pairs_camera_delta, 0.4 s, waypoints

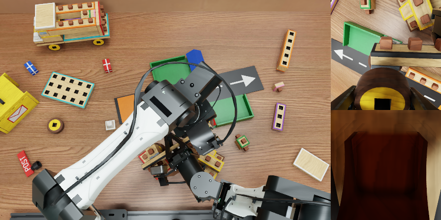R 12 74 781, -50 -77 38, -36 -22 -91, 27. L 84 24 711, 35 17 92, -81 56 21, 51. Camera 899, 0 -34 -94

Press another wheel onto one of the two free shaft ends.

R: position x=-1 y=+0 z=-1 rotation rx=+0.2 ry=+0.1 rz=-0.3 grip=-27 | L: position x=+0 y=+3 z=+5 rotation rx=-0.5 ry=-0.7 rz=+0.3 grip=-40
